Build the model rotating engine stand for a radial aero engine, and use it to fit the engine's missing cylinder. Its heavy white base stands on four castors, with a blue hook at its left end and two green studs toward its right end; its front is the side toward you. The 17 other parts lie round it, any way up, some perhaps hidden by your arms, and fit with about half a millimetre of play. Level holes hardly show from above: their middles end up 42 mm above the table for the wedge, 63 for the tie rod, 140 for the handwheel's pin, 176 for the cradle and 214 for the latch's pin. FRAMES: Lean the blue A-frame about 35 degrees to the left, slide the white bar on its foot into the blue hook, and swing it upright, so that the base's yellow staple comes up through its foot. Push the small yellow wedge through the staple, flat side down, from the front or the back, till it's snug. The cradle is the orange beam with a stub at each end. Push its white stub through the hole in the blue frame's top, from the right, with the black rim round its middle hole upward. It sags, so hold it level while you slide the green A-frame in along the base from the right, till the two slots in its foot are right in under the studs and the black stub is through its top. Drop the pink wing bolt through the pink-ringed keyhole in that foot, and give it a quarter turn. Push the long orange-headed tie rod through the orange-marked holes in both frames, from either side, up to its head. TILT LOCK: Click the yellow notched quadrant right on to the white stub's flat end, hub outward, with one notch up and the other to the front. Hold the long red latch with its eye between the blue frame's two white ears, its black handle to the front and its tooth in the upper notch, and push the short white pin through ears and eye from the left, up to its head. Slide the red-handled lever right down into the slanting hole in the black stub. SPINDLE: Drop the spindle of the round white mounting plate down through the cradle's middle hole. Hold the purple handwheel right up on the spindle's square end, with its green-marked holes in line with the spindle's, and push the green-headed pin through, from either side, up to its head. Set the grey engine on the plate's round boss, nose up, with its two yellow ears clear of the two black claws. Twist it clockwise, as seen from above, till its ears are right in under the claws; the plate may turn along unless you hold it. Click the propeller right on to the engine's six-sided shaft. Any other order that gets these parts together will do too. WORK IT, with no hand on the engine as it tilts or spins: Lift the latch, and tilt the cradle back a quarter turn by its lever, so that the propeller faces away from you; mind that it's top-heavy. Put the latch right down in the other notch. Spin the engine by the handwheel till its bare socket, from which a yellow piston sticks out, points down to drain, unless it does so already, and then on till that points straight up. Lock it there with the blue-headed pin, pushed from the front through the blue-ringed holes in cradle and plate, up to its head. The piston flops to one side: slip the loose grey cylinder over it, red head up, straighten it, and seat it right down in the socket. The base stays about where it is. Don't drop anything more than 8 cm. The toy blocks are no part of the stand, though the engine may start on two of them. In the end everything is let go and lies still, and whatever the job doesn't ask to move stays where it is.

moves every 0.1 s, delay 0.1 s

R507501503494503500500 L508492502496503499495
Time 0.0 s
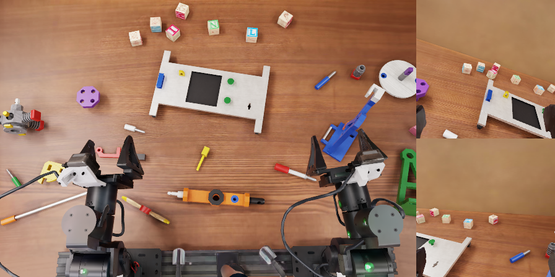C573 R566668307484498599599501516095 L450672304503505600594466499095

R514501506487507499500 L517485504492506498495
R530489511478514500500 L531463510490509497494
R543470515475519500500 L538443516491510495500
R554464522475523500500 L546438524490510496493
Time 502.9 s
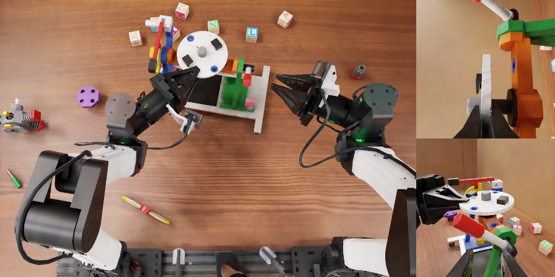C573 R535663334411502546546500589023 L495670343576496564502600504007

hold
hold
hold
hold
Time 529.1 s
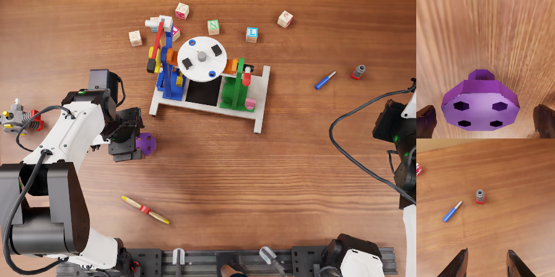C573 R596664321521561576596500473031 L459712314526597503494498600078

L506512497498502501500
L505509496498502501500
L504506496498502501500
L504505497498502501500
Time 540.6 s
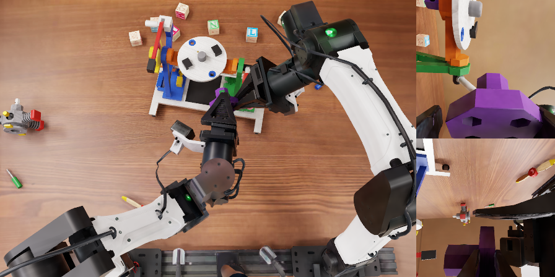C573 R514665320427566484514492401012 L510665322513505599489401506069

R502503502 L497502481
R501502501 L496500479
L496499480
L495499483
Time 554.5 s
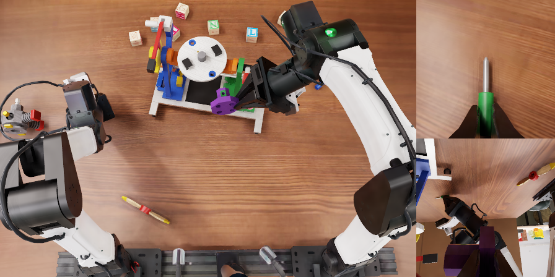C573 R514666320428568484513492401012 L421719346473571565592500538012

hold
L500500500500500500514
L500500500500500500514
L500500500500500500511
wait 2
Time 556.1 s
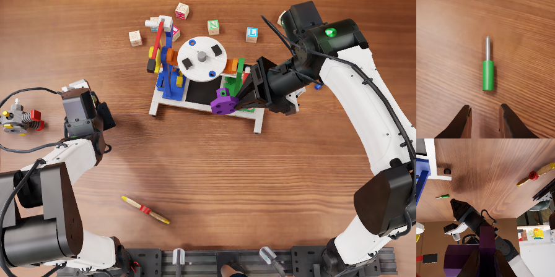C573 R514666320428568484513492401012 L424713337474573564592500538023

L501492502
L501492502
L501492502
L501492502
L500495501
L500498500
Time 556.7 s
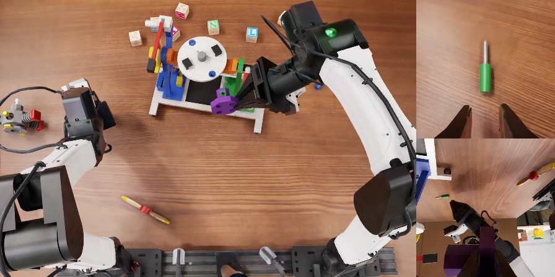C573 R514666320428568484513492401012 L424711338474571565593500538023

L500499500
hold
L500493501508500504507
L501488502516500508507
L502499497522499511508
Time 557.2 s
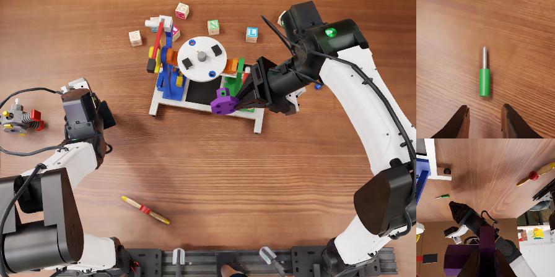C573 R514666320428568484513492401012 L425708339471562573593498538029

L502516491523498512506
L501533483512498509500
L501544477499498506500
L499526486497499504500
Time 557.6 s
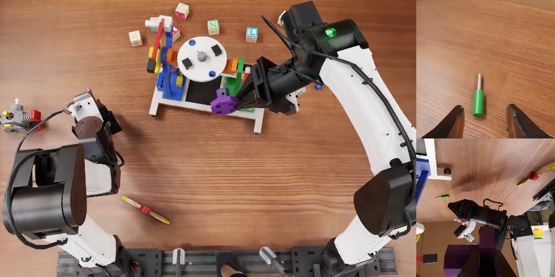C573 R514666320428568484513492401012 L425710337465537586592496539035

L499514494497500503500
L499509497497500503500
L499508499497500503500
L500509498497501502500
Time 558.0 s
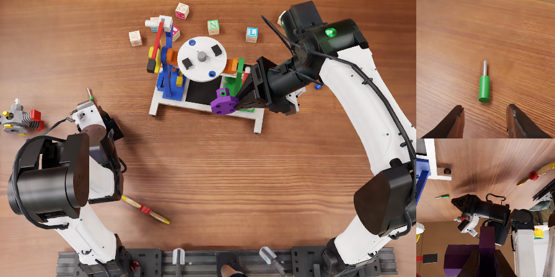C573 R514666320428568484513492401012 L425712336463537585591498540035

L500508499497501502500
L500506499
L500503500
hold
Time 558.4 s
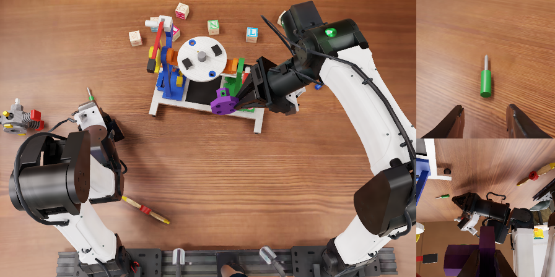C573 R514666320428568484513492401012 L425714335463538585592500540035

hold
hold
hold
L496503508
L493507515
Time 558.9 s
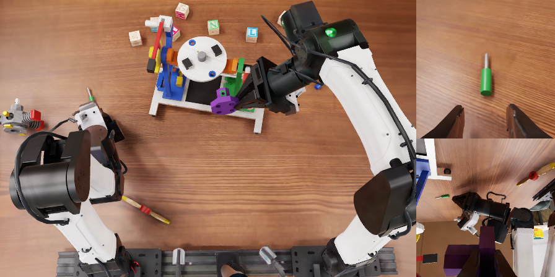C573 R514666320428568484513492401012 L425714335463539584592501540035

L493506518
L492503517
L492501515
L492501514
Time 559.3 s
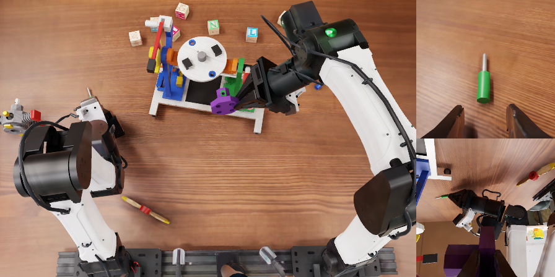C573 R514666320428568484513492401012 L424717340463539584592501540035

L493501513
L494500509
L495500509
L494500510
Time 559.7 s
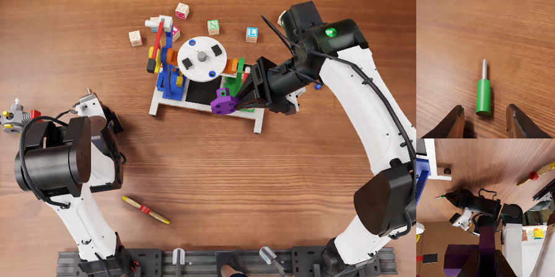C573 R514666320428568484513492401012 L423718342463539584592501540035

L494501511
L494502508
L495502506
L496501504
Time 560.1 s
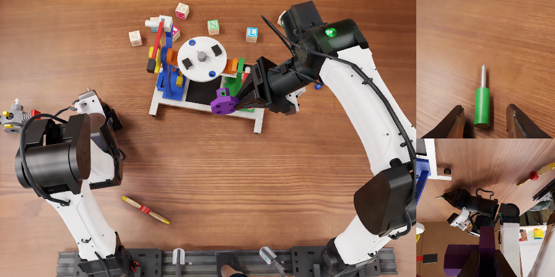C573 R514666321428568484513492401012 L422719344463538585592501540035

L496500503
L497500503
L497500503
L498500503
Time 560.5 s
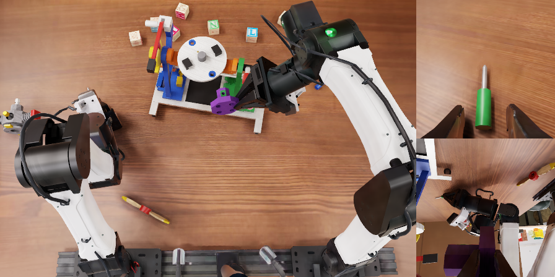C573 R514666321428568484513492401012 L421719345463538585592501540035

L499500502
hold
hold
L499500500500500499464
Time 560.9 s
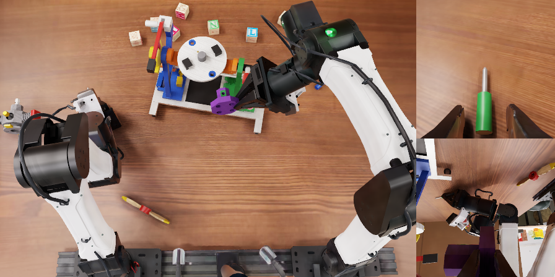C573 R514666321428568484513492401012 L421719345464538585592500539023

L499500500500500499464
L500500500500500499488
L500499499500500499489
L500499499500500500489
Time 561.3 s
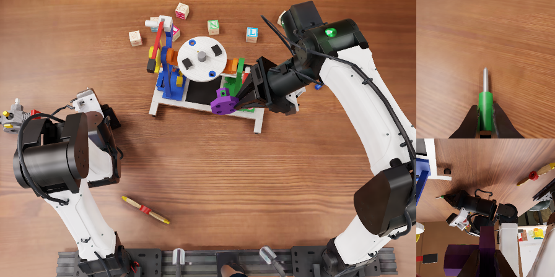C573 R514666321428568484513492401012 L421719345464538585592500539011

L500499499500500500489
L500489499
L500478499
L500472499
L500468501504500500490
L500477500504500500490
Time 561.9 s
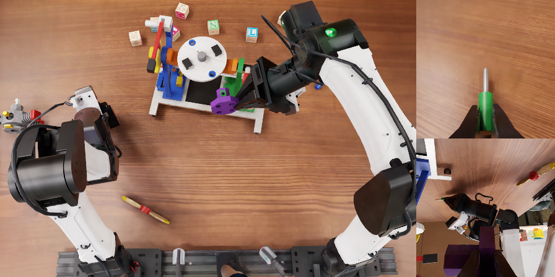C573 R514666321428568484513492401012 L421714345464541584592501539011

L500486499
L500493498
L500494498
L500493498
L500493498
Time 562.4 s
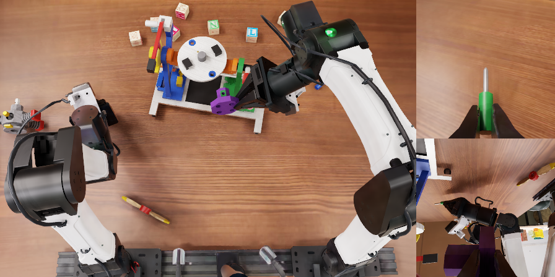C573 R514666321428568484513492401012 L421712345465540585592500539011

L500494498
L500497499
hold
hold
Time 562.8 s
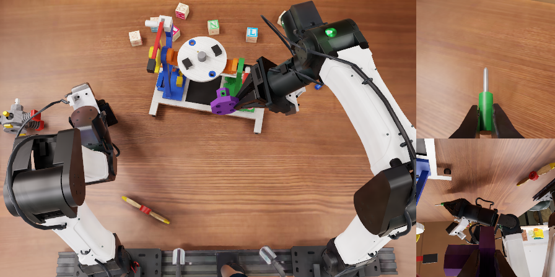C573 R514666321428568484513492401012 L421710345464539585592500539011

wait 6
R495492490500496502490
R489484479499492503490
R483478457502485503490
R477475441506479503490
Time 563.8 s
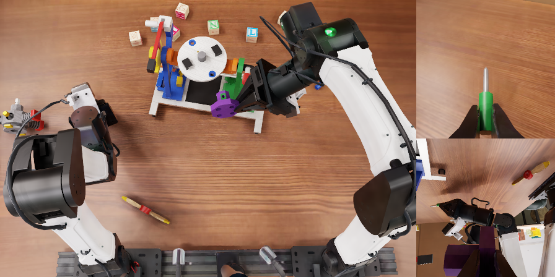C573 R513664316429568479518488402012 L421710345464539585592500539011

R479495435514476499490
R486518437521475495490
R492548461528479489490
R497566483532483484490
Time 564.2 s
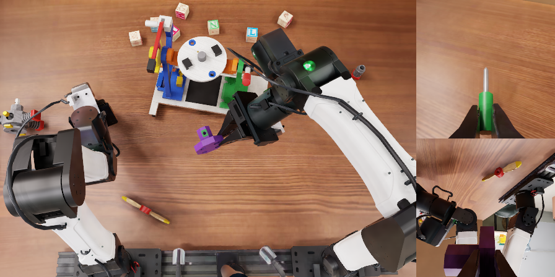C573 R504667297436572475543507410012 L421710345464539585592500539011

R499571506535490482490
R500570520537495481490
R499559535540500483490
R499552544542504484490
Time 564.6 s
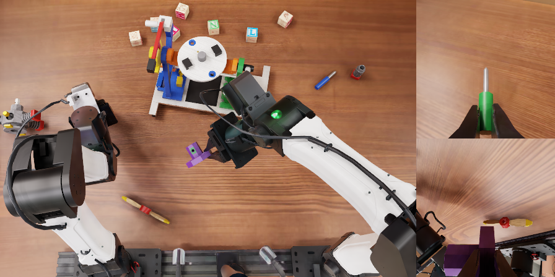C573 R499689303444583501553537423012 L421710345464539585592500539011

R499541549541509486490
R502538549537512486490
R505532543531514487490
R507525539527515488490
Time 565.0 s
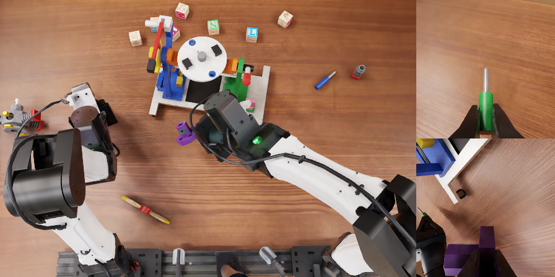C573 R492698321449573545547567443012 L421710345464539585592500539011

R508517531523514490490
R509512526520513491490
R510510520516512492490
R510509516514511493490
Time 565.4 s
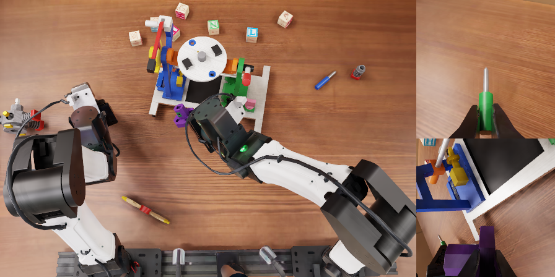C573 R491699330456564563542577452012 L421710345464539585592500539011

R509508513512510494490
R509508511511509494490
R509507509510509495490
R509507508510509495490
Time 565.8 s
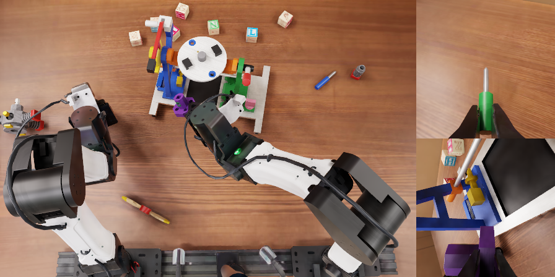C573 R490699336461555574537583459012 L421710345464539585592500539011

R509508504507507495490
R509509500504505494490
R509509497502503494490
R507507496501502495490
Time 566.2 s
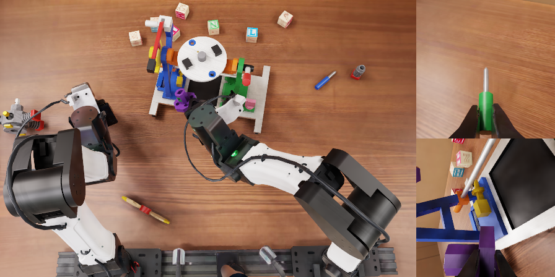C573 R491699338464551578536585461012 L421710345464539585592500539011

R506507496501501495490
R506507496501501495490
R505505497501501496490
R503503498
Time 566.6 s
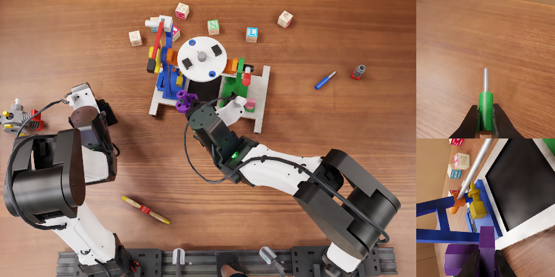C573 R492701337466552579539584461012 L421710345464539585592500539011

R502501499
hold
hold
hold
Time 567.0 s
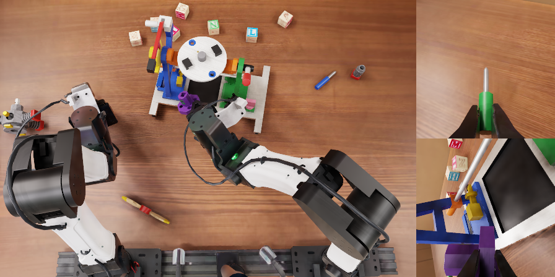C573 R493701337468552579539583462012 L421710345464539585592500539011

hold
R499499504503502501490
R499498508506504502490
R500500510507506501490 L506491501499504502490
R502501510507507501490 L512483503498508504490
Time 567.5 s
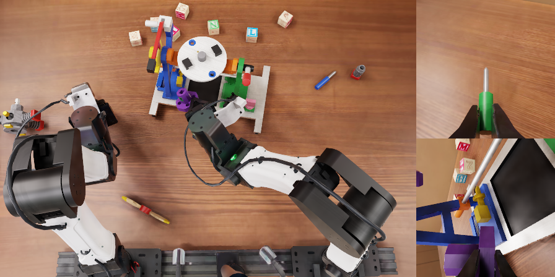C573 R492700339468546583536587466012 L421710345464539585592500539011

R503500510508508501490 L525477504497519510490
R504498511508508501490 L538477506496530515490
R505499510508509501490 L551481503495541520490
R505499511508509501490 L559483499496547524490
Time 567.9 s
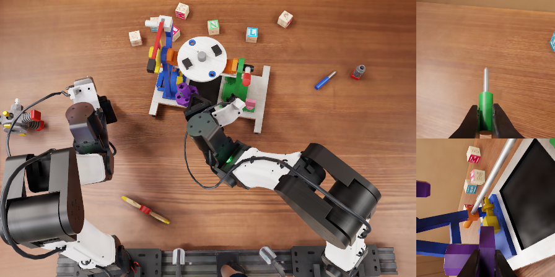C573 R492699342473537589530591472012 L428701346479539590598510519011

R505498510508509501490 L562484493500550526490
R505498510507509502490 L562483488503551526490
R504496510508510503490 L562484481507551526490
R504495511508510503490 L561482477511551526490
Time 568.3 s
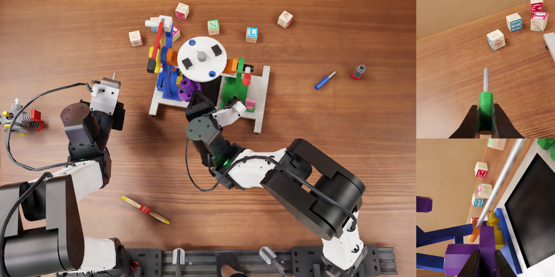C573 R494700344481528594525594477012 L444695343513537592591532474011

R503495511508510504490 L561481472514550525490
R503492512509510505490 L561481469517549523490
R503492511509510505490 L560480475520546521490
R504494510508510505490 L561483479521544518490
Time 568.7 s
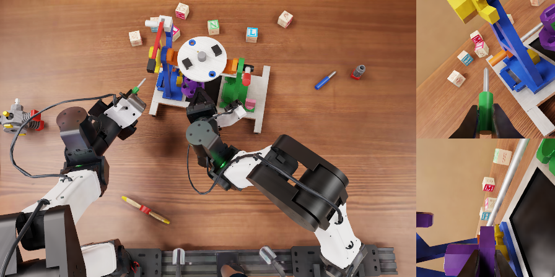C573 R495700347489519598519597484012 L460687336546530584562556445011

R504496509508511505490 L556491494517534514490
R505496508508511505490 L549493509514524510490
R505497507507510505490 L536498516508515506490
R506498506507510505490 L524503515503508503490
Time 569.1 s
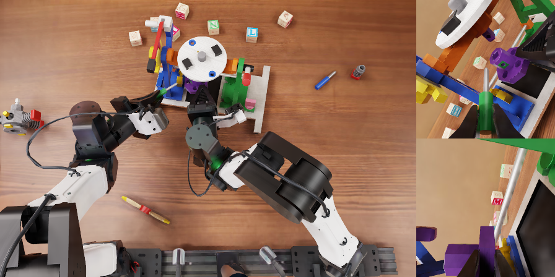C573 R498700348499510599512599490012 L476685336565526572538570440011

R506498506507510506490 L513503511502504502490
R505500506506510506490 L508503508501502502490
R505501505506510506490 L504503506
R505500504507510507490 L503502506
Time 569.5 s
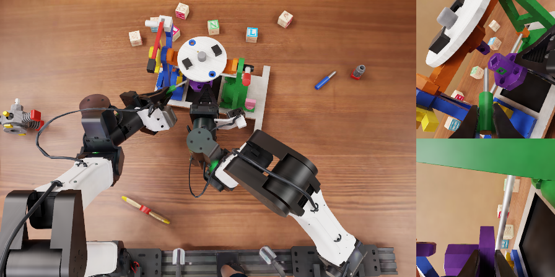C573 R500701349509502600504600497012 L478685338567525570536571440011

R503497503505507505490 L503502506
R500493503503505503490 L503502506
R497491504503503503490 L502503504
R495491504503501503490 L501503502
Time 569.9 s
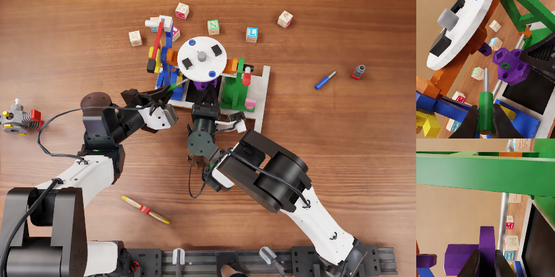C573 R502701349516499599500600501012 L479685339567525570535572440011

R495494504 L501502501
R495497503
R495497503
R495497503
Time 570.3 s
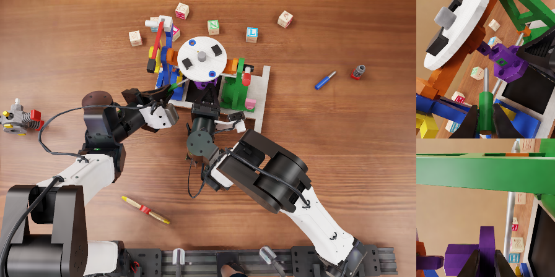C573 R502700350517498599500600502012 L479685339567526570534572440011

R495497503
R496498502
R497499501
hold
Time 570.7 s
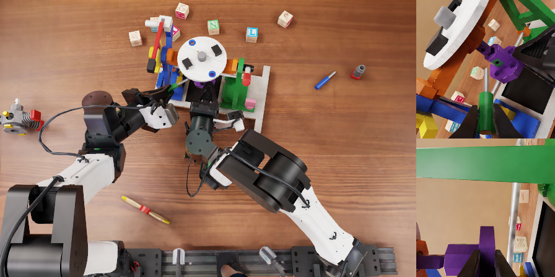C573 R501699350517497599499600503012 L479685339567526570534572440011

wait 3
R499500501499499499490
R499501502499498498490
R499500502
hold
hold
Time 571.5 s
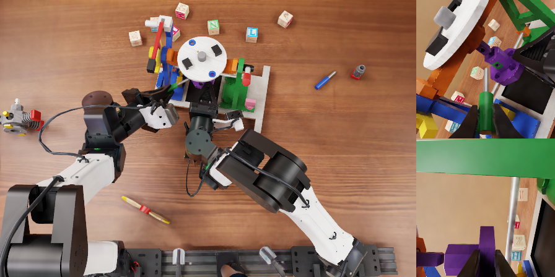C573 R501700350515498599500600502012 L479685339567526570534572440011

R502500501
R502500501
R502500501
R502500501
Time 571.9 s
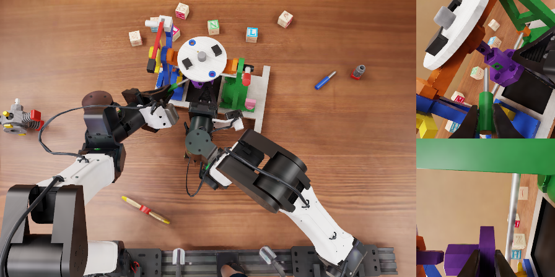C573 R500700350514498599500600502012 L479685339567526570534572440011

R503499501
R503499501
R502499500
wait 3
R503498500501501500490
R504497500501502501490
R503497500
R503498500
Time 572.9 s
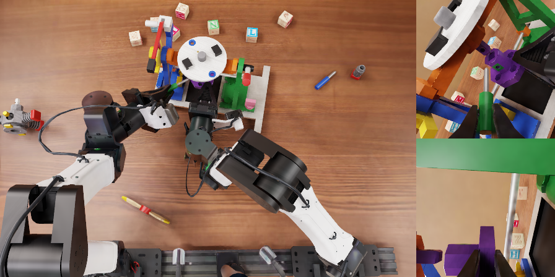C573 R500700350514498599501600502012 L479685339567526570534572440011

R503498500
R502498500
R502497500
R502498500
R502498500
R502499500
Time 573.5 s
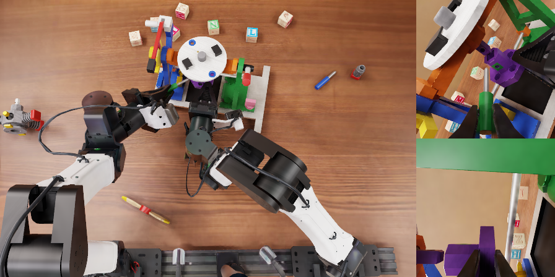C573 R500699350514497599500600503012 L479685339567526570534572440011

R502499500
hold
hold
hold
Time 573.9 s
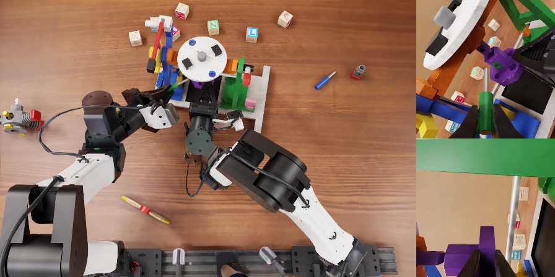C573 R501699350515497599500600503012 L479685339567526570534572440011

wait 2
R499499501
R499498501500499500490
R498497501
R498495500
R499494500
R498493500
R498492500
R498491500
R498491500
R498491499
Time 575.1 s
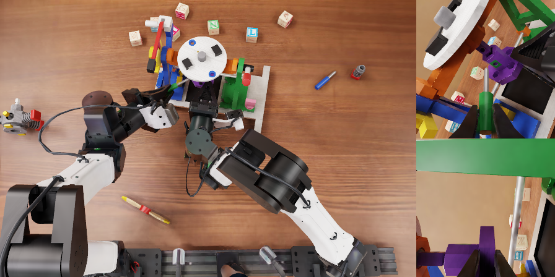C573 R501698350515497599500600503012 L479685339567526570534572440011

R499493499
R499494499
R498496500
R498496500
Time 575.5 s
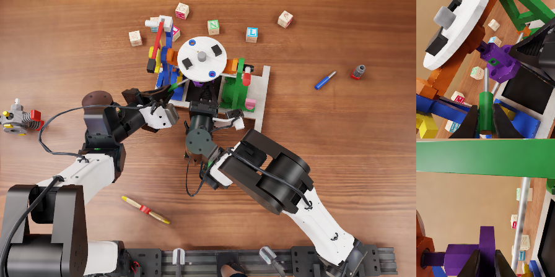C573 R501697350515497599500600503012 L479685339567526570534572440011

R498496500
R498496500
R498496500
R498497500
hold
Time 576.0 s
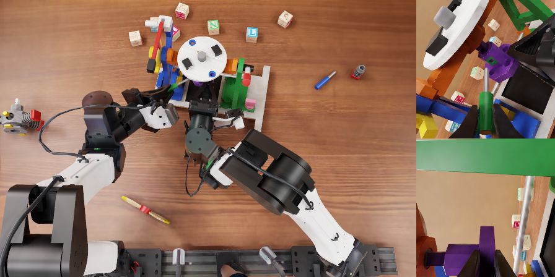C573 R501696350515497599500600503012 L479685339567526570534572440011

hold
hold
R499497500
R500495500
R500493499
